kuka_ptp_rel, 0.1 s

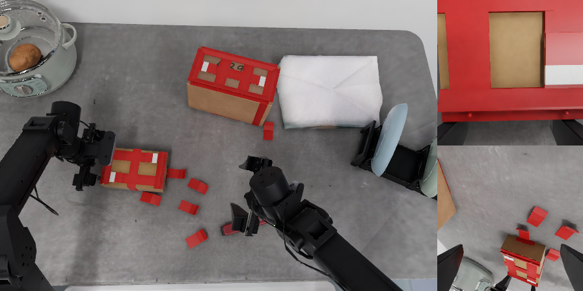R joints 37 78 56 -29 -1 133, 295 -84 141, 45 37 -81, -89 20 -41, 87. L joints 1 117 85 -57 14 96, 380 263 27, -3 -24 -97, -99 10 0, 68. Camera 147 2 880, 32 -5 -95, -2 -100 5

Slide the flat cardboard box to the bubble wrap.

R: PTP_REL {A1 -0.75, A2 -1.26, A3 -0.73, A4 -0.39, A5 -0.25, A6 0.05}
R: GRIP(88.2)
L: PTP_REL {A1 -2.35, A2 -0.30, A3 -0.37, A4 0.69, A5 -0.04, A6 -2.34}
L: GRIP(69.8)
